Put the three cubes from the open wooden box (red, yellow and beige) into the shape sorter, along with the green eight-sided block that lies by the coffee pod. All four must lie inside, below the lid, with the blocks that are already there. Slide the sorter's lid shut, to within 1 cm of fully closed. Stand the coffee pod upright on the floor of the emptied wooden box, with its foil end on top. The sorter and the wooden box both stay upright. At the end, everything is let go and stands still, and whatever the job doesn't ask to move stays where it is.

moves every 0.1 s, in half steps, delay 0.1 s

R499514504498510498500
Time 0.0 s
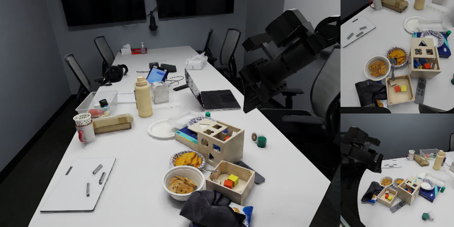C525 R551563395449568553571499570074

R497526509493518497500
R499556518487538492490
R495586523478554487490
R494604527474566488491
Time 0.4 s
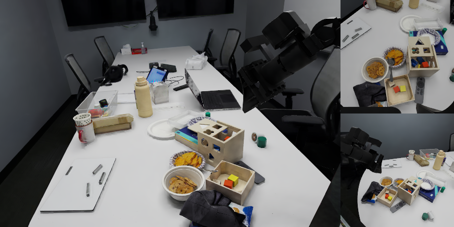C525 R550568397457571556579500561062

R497604531474574490494
R499598533477576493492
R497594533477578495500
R496594529476578500492
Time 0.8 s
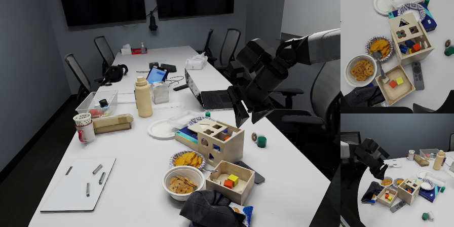C525 R548583402481581555595501530047

R494594529476578502500
R496596527476578504495
R496596527477578506500
R499598531477580508500
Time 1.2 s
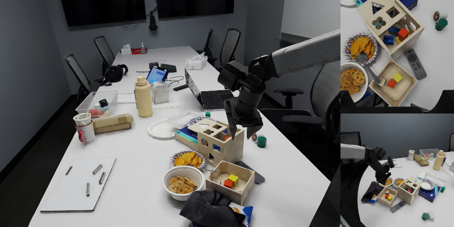C525 R546598406500588547600503495043

R497598531477580510500
R494602529478578512500
R493606523478576514500
R494608515478568514500
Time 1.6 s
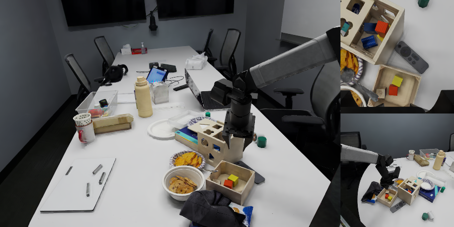C525 R544612413511593535591505459043

R493606509478562514500
R493590507483546511500
R491576505487532508500
R494550499490518504500
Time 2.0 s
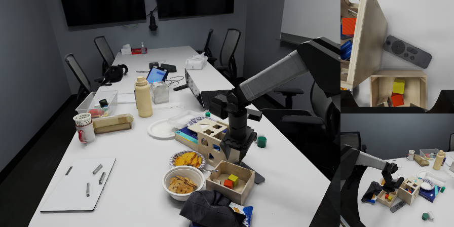C525 R544625415514596525578505438043

R497532496494512503500
R501522496494508501500
R503520493494506501500
R505520493494504499500
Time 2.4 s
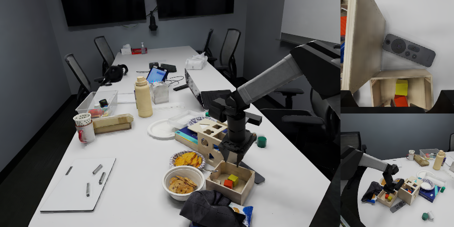C525 R543626416513596524576506435043

R507522493494504499500
R507520493493504497500
R505516493
R503508495
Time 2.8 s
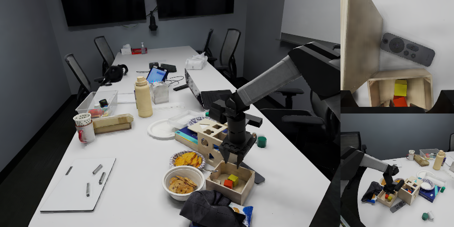C525 R543629415514597522575504434043

hold
hold
hold
hold
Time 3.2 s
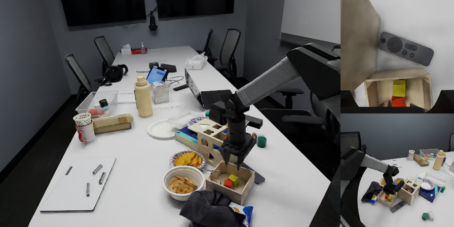C525 R543629415515597521575503434043

hold
R502524500500500498500
R504550499497500494500
R506574497495500495500
R508584497495500493500
R506564497
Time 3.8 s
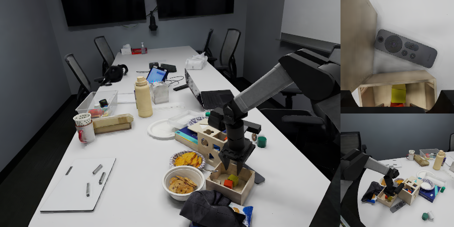C525 R543639415516597519575500434043

R506546499
R502524502
R502512502
R504508501
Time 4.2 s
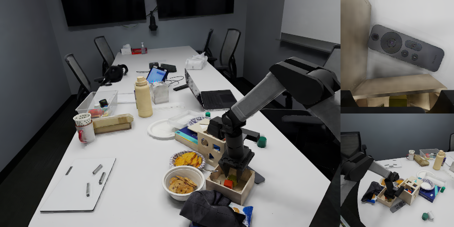C525 R543644414517597518575499434043

R504506501
R504506501
R504506501
R504506499
R506506497
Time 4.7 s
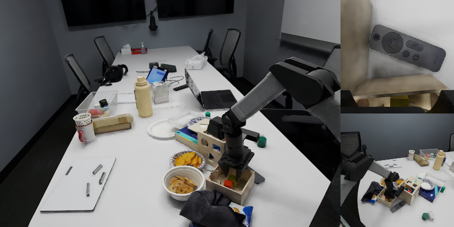C525 R543644415517597519575500434043

R506506497500500498476
R506504497500500498476
R506502497500500498488
R505502495500500498493
